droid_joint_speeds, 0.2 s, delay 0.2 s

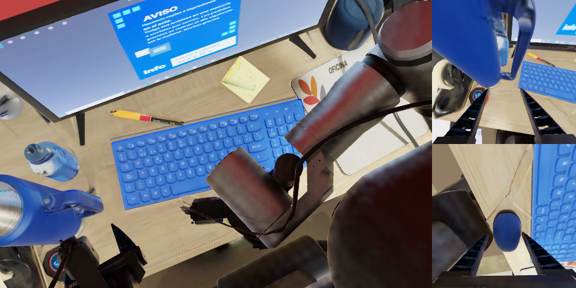R joints -64 -21 94 -105 127 -81 127, 160 -18 22, -5 -8 -100, 94 -35 -2, 74. L joints 48 29 -19 -138 -25 32 47, 233 257 110, 78 5 -62, 7 -100 0, 69. Camera 154 78 887, 17 -9 -98, -45 -90 0

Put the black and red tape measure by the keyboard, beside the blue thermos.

[-0.05, -0.80, -0.09, -0.97, 0.20, 0.11, 0.12, 0.26, -0.13, -0.48, 0.21, 0.17, -0.08, 0.40, -0.17, 0.32]
